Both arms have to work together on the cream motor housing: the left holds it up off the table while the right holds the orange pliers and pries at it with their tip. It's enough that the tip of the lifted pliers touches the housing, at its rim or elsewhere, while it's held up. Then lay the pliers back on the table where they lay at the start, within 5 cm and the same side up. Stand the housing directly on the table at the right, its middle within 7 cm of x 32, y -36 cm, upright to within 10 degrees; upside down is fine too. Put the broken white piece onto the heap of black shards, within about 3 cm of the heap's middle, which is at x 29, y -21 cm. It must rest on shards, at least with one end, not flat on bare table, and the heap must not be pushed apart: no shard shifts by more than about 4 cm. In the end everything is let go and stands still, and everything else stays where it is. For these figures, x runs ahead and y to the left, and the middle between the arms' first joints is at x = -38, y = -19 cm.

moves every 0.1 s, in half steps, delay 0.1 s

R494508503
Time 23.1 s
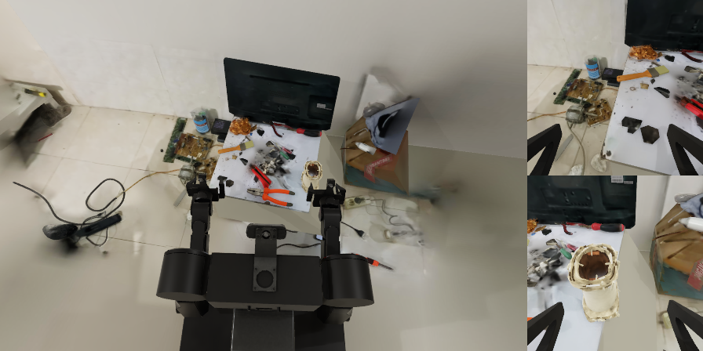C561 R563778402501538593600502498099e570787284 L445776406500536593600501499099e433787290

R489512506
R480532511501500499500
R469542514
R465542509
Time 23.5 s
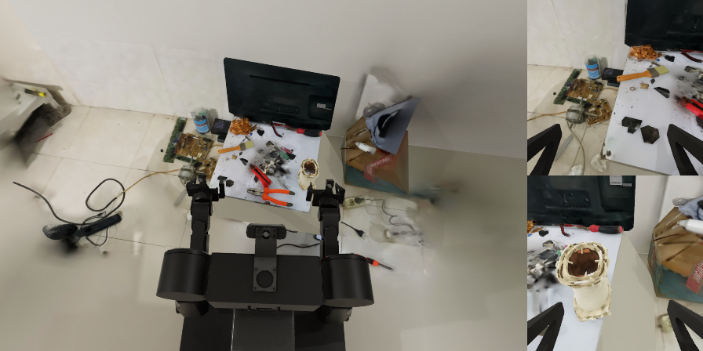C561 R561781404502536593600501497099e569787285 L445776406500536593600501499099e433787290

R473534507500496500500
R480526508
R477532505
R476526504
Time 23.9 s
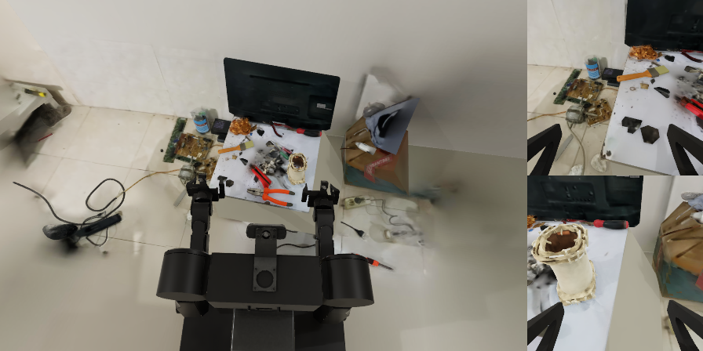C561 R558787405502535594600500498099e567788285 L445776406500536593600501499099e433787290

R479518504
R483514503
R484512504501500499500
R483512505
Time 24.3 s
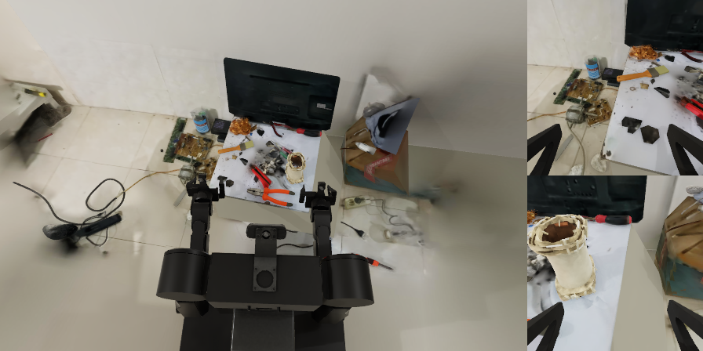C561 R557789406503535594600499497099e565788285 L445776406500536593600501499099e433787290

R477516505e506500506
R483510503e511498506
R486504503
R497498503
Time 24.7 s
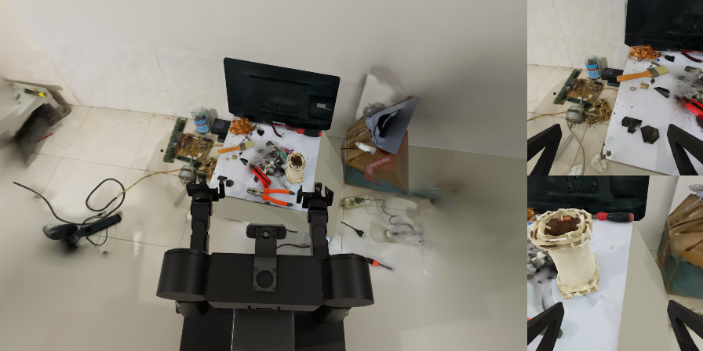C561 R555792406503535594600500497099e565788286 L445776406500536593600501499099e433787290

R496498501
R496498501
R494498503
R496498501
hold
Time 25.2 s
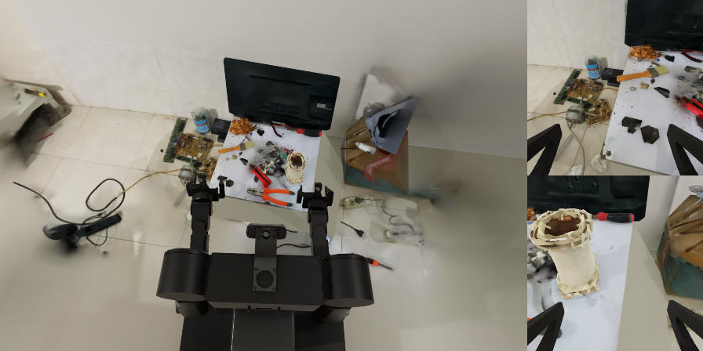C561 R554792406502535594600499498099e566788286 L445776406500536593600501499099e433787290

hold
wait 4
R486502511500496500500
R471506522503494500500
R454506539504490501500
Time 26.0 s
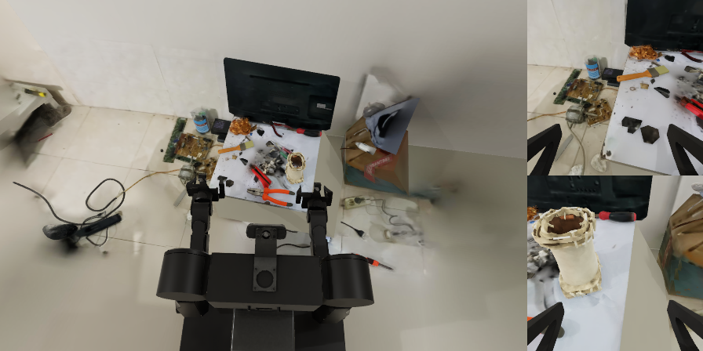C561 R553792407501535594600500499099e566788287 L445776406500536593600501499099e433787290

R444510546503488500500
R443508545503490500500
R448512550501492501500
R458514557501494501500
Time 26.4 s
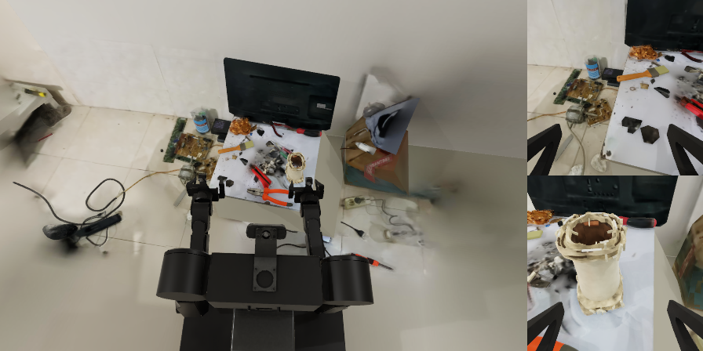C561 R543794416494532594600500507099e564788296 L445776406500536593600501499099e433787290

R470510552501496499500e499494557
R478508544e506492550
R485510537
R501510535
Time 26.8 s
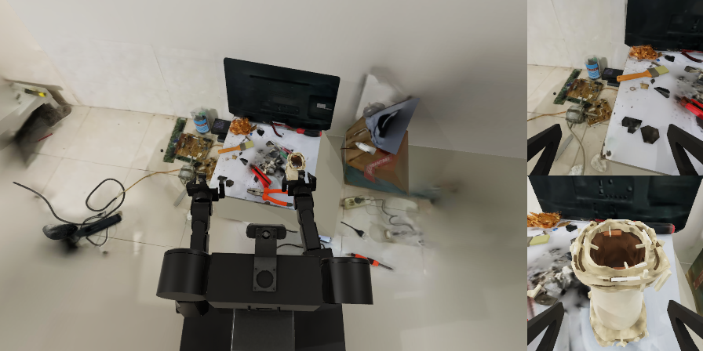C561 R537796425491532594600500509099e563787305 L445776406500536593600501499099e433787290

R501506533
R500504525
R498502518
R496500516
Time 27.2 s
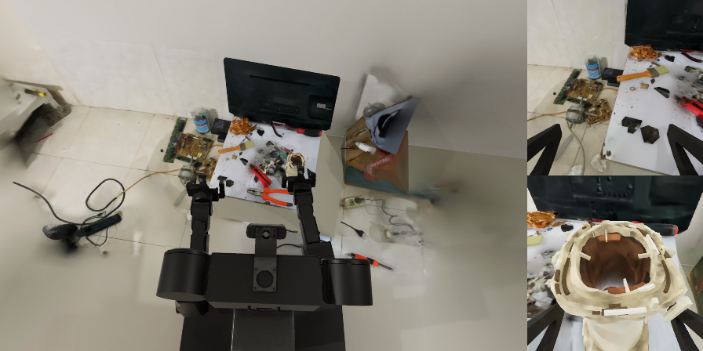C561 R538797430492532594600499509099e564786310 L445776406500536593600501499099e433787290

R497500517
R497498520e511492523
R497496520e512492524
R496496516
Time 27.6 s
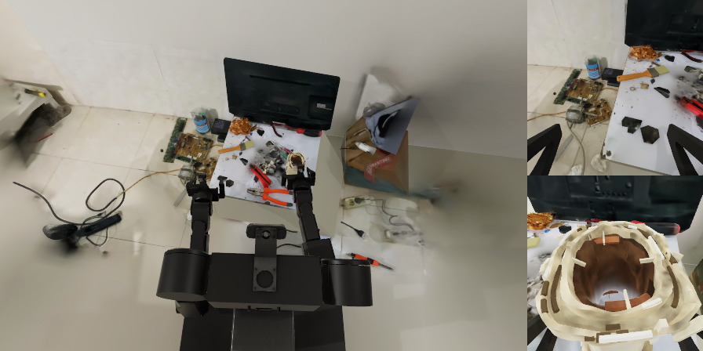C561 R537798432492532594600500509099e564785312 L445776406500536593600501499099e433787290

R501498510
R500500506
R499496504500500500460
R499494504501500501460
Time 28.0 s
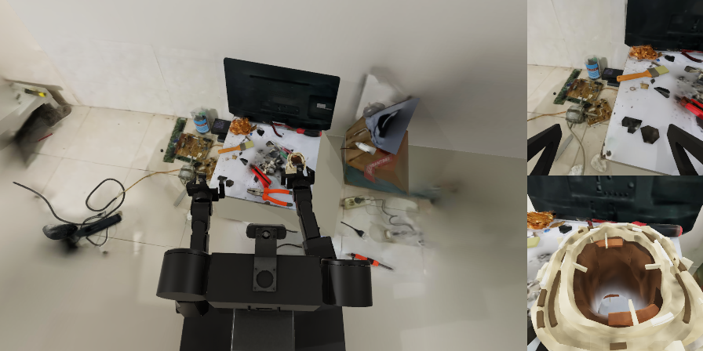C561 R537798433492532594600499509084e565785314 L445776406500536593600501499099e433787290

R500492506501500501460
R499494504501500501460
R500492506503500500460
R500494503500500500460
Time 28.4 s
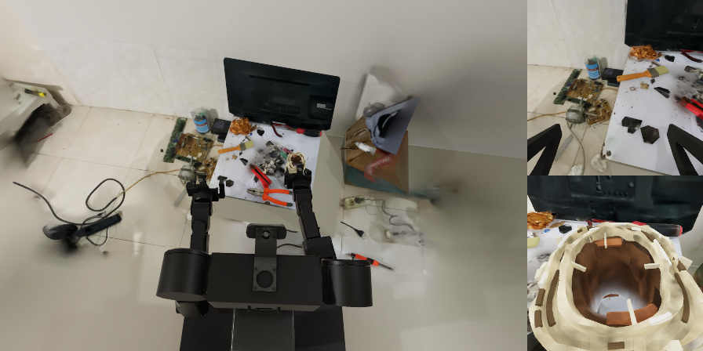C561 R537798433492532594600500509071e565785314 L445776406500536593600501499099e433787290

R500494503
R500494503
hold
hold
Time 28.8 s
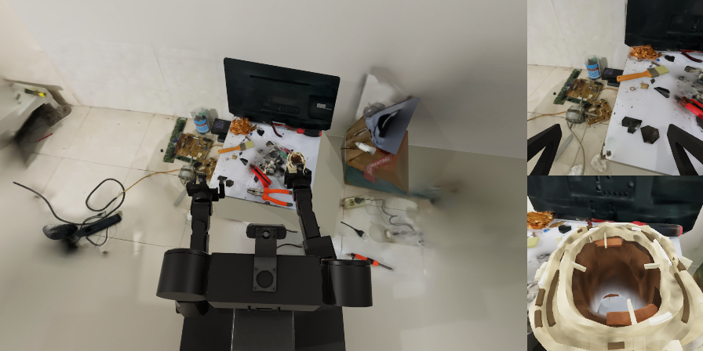C561 R537798433492533594600500509071e565785314 L445776406500536593600501499099e432787290

hold
R500488500501498501490 L503498503499506501500
R499476501 L506496506497514503500
R497454500503494500490 L506488511497526506500
R494432500504490499490 L507482518497532508500
R483424500507484499490 L504482521496534510500
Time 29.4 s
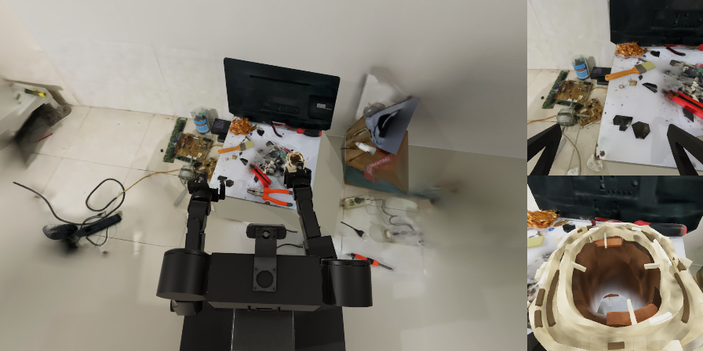C561 R536794433488536593599500513071e566784315 L448774407515539591598503482099e424784293

R465430498508476500490 L510488521494536508500
R449450491506470500490 L507490521494536511500
R446462488504468499490 L507492521493536510500
R444474488503466500490 L507492521493536510500
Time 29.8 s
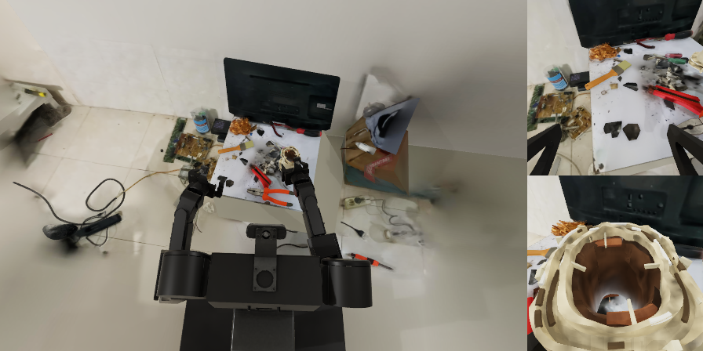C561 R527786431469534589595501533071e570783318 L453771410539543582589507454099e410778302

R442478489503466500490 L504494521491536511500
R442488492504468499490 L504494521491536511500
R442500492501468499490 L501492524493534510500
R442508489499468499490 L504494524491534508500
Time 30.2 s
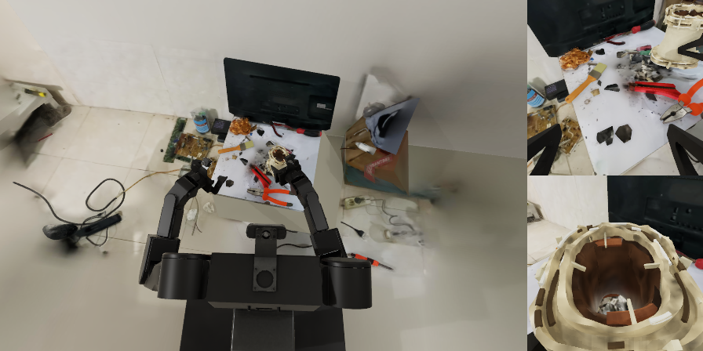C561 R516782430450531581585501553071e574780322 L456768412556548568574509433099e401770312

R444506491500468497490 L503496523491534508500
R444506491500468500490 L501494524493534510500
R442506492500468500490 L500496525491534511500
R444508491499468499490 L503494525490534510500
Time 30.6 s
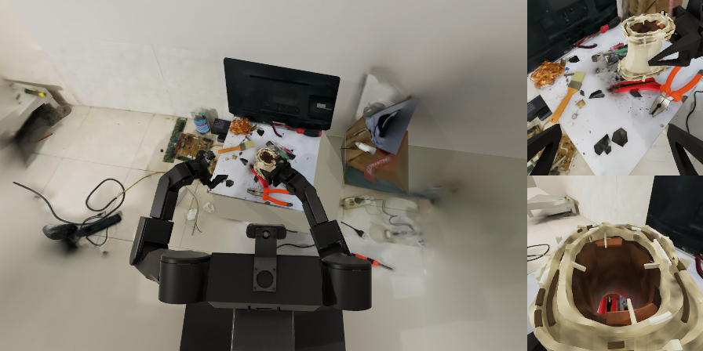C561 R501783427430531564567500574071e575776331 L460765415571555545548510413099e395759328

R442508492499468499490 L500494525490532510500
R442506492499468499490 L500496525491532508500
R439506492499468499490 L500496525491532508500
R435504491499470501490 L500496525489530508500
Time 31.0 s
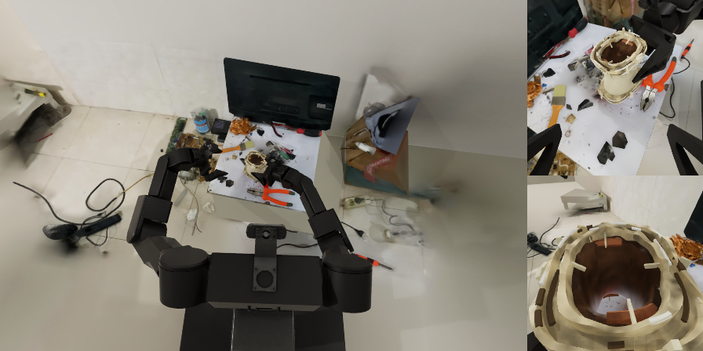C561 R492784425418532547550500587071e574771339 L463763417577560524524508403099e395749341

R438504491499472501490 L504496524490526507500
R455504494497480500490 L504500521491518506500
R466508497499484499490 L510502516493516504500
R469504494499486501490 L508502511494516503500
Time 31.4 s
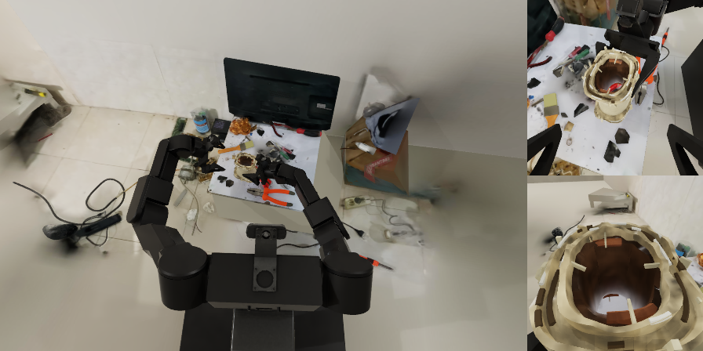C561 R482784423411532532534500594071e570765348 L463761420576564507504505400099e397738353

R469504494499488499490 L510496513494512503500
R472502494500488500490 L508498511494510503500
R476502495500490500490 L506498509496510501500
R483504497 L506500509496506501500
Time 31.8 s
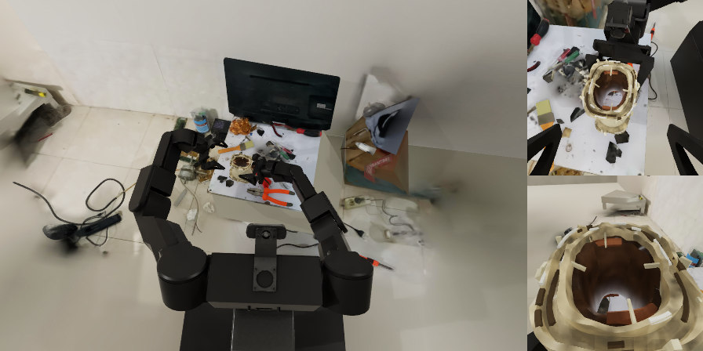C561 R477784422408531523525501597071e568762352 L464760421575566496493502400099e401731360

R482504496500494500490 L506500509499506501500
R479502493500490500490 L507498507499508501500
R476500495500490497490 L508496509496508501500e508448526
R482498498 L507494507e501456518
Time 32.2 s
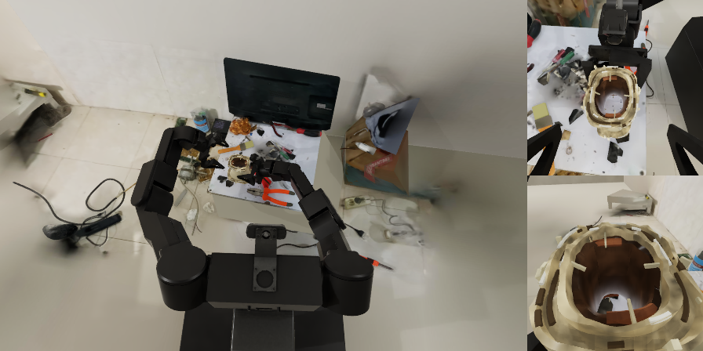C561 R475784422407531520521501598071e567760354 L466760422575566492488501401099e403727363

R489500497 L490494507501502507500
R493502496 L487502504
R493502496 L486508500e496506496
R493502496 L489500503e499508496
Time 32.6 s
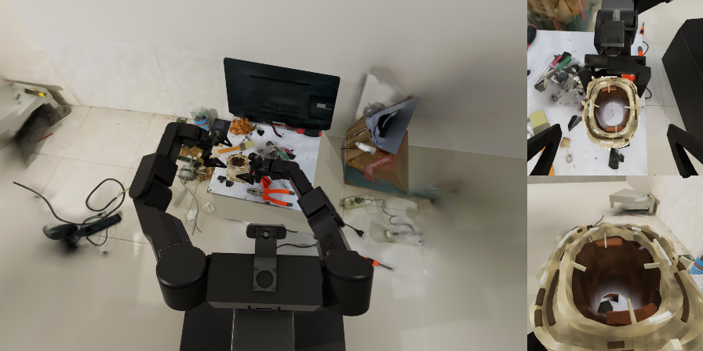C561 R474784422407532519520501598071e565759356 L466760422572568490485501401099e403721366

R493502496 L494496503
R493502496 L493502501
R496500496 L490506501e500508497
L496498504e501510499
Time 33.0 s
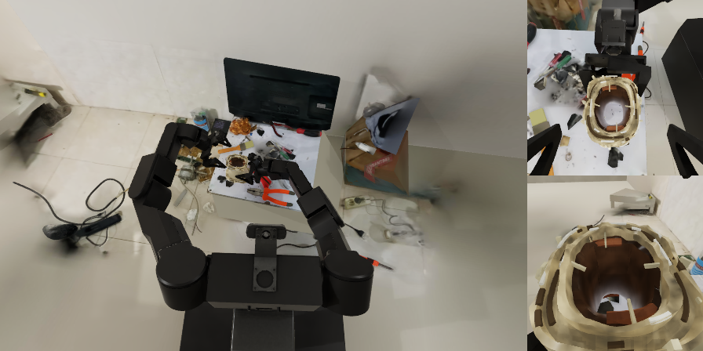C561 R474784422407532518519501598071e565759356 L465761422572569490486500401099e403721365

L504494501
L504502499
L497506500e503510497
Le503512497
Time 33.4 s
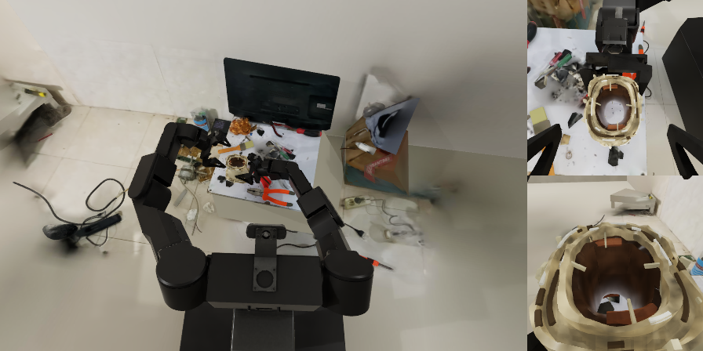C561 R474784422407532518519501598071e565759356 L466760422574567490486500401099e403721365

L500496503e503512497
Le503512497
Le503514497
Le501514496
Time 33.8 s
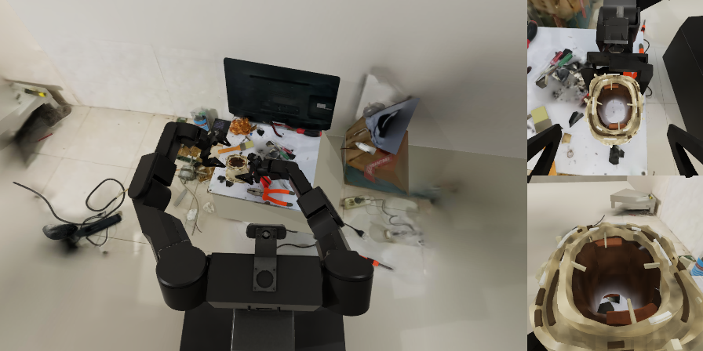C561 R473784422407532518519501598071e565759356 L466759423574567490486501401099e403721366

Le501514496
Le501514496
L503510500
L509518497
L524530496500502497500
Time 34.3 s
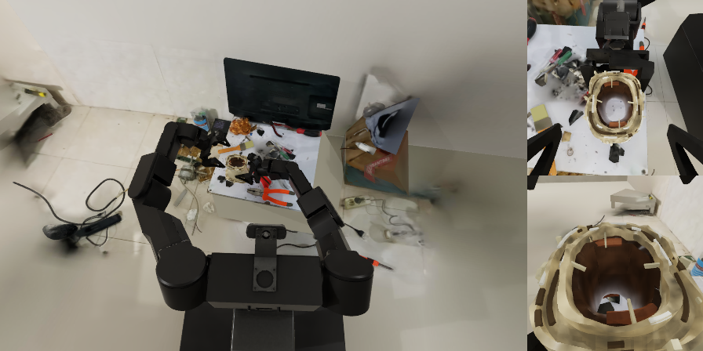C561 R473784422407532518519501598071e565759356 L465760423573568491487501401099e403721366

L531544492497506497500
L541530488496506493500e520516509
L533524490
L530520493499504496500
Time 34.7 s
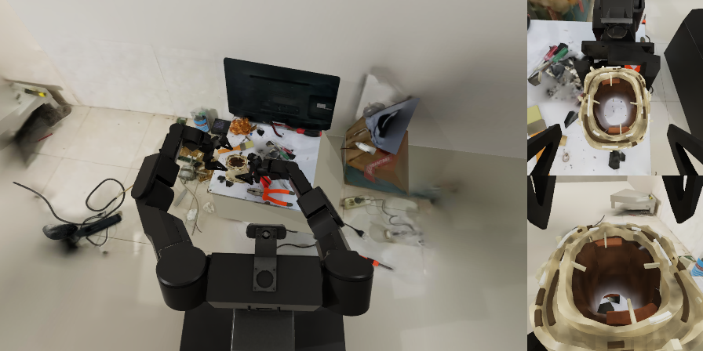C561 R473784422407532518519501598071e565759356 L467766423572568490485501401099e405723366

L530528490500506497500
L534518492499506496500
L528512492499504496500
L521512493
